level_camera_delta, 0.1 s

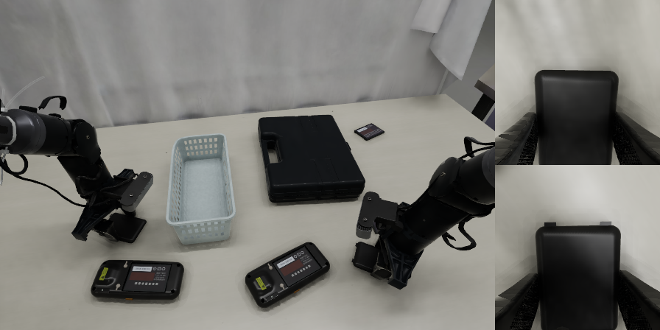R 249 500 275, -15 99 8, 43 -1 90, 56. L -261 500 354, 8 100 -2, -27 0 -96, 56. Camera 516, 0 69 73, 100 0 0

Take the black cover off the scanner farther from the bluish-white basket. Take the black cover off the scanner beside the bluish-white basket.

R500500500500500500498 L500500500500500500498
